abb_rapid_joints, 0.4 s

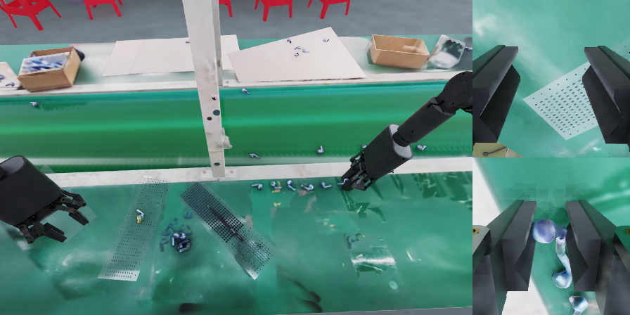R joints -33 73 76 -39 32 94 98, 643 -357 27, 3 19 -98, -98 20 0, 17. L joints -132 -72 134 -103 -51 117 -104, 479 332 102, -6 -6 -100, 73 -68 0, 38. Torso joints 111. Base. Camera 308 -45 613, 58 1 -81, 1 -100 -1
T_ROB_R: MoveAbsJ [-32.6,72.9,75.6,-38.7,32.3,93.6,97.7], vmax, fine, tool0;
T_ROB_R: g_MoveTo 17.4;
T_ROB_L: MoveAbsJ [-131.8,-71.6,133.9,-103.1,-51.1,116.9,-103.6], vmax, fine, tool0;
T_ROB_L: g_MoveTo 38.3;
Set_torso [111.3];
Set_base [0.0,0.0,0.0];

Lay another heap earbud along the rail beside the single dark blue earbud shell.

T_ROB_R: MoveAbsJ [-32.8,72.9,75.6,-38.4,32.2,93.0,97.5], vmax, fine, tool0;
T_ROB_R: g_MoveTo 13.3;
T_ROB_L: g_MoveTo 39.7;
